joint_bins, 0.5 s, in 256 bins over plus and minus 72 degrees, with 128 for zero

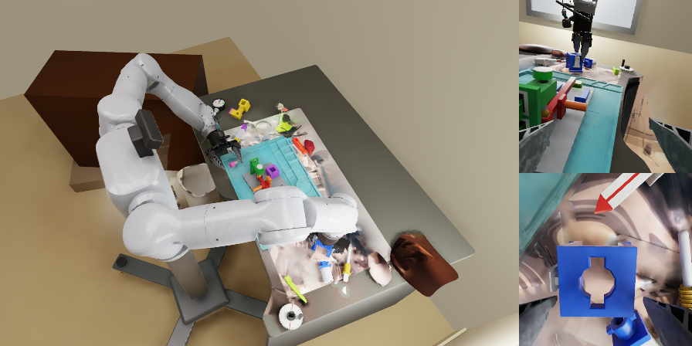R joints 24 -64 -76 -77 111 37 21, 460 -288 56, 1 0 -100, 58 -81 0, 73. L joints 19 -23 37 -85 -80 -40 -56, 308 153 88, 10 -98 -19, -97 -14 18, 82. Camera 68 -577 1118, 26 51 -82, 89 -45 0

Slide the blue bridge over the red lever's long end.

128 128 128 129 128 129 128 116 128 128 128 128 128 128 128 255
